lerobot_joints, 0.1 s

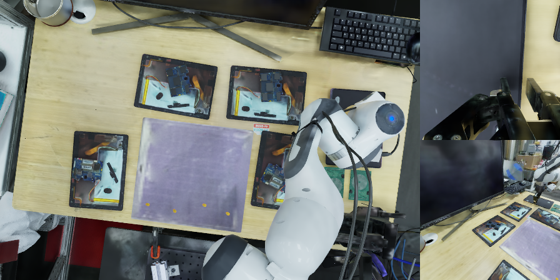R joints -22 50 -12 -83 15 132 -43, 615 -374 28, 0 1 -100, -4 100 1, 26. Camera 522 1 1103, -1 0 -100, 13 -99 0
{"j1.pos": -21.9, "j2.pos": 50.4, "j3.pos": -11.7, "j4.pos": -82.9, "j5.pos": 14.6, "j6.pos": 132.0, "j7.pos": -42.5, "grip.pos": 30}

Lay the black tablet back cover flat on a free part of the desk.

{"j1.pos": -21.4, "j2.pos": 51.6, "j3.pos": -12.0, "j4.pos": -82.4, "j5.pos": 14.7, "j6.pos": 132.9, "j7.pos": -40.9, "grip.pos": 30}
